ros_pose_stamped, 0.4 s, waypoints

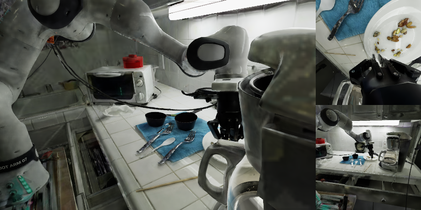R 559 -404 41, -23 -21 -95, 93 -33 -15, 19. Camera 162 -696 374, 47 81 -36, 85 -52 -7
pose: {position: {x: 0.5587, y: -0.4042, z: 0.0409}, orientation: {x: 0.799, y: 0.580, z: -0.156, w: 0.017}}
gripper: {position: 0.0185}

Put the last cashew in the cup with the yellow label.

pose: {position: {x: 0.5642, y: -0.4075, z: 0.0125}, orientation: {x: 0.799, y: 0.580, z: -0.157, w: 0.019}}
gripper: {position: 0.0183}
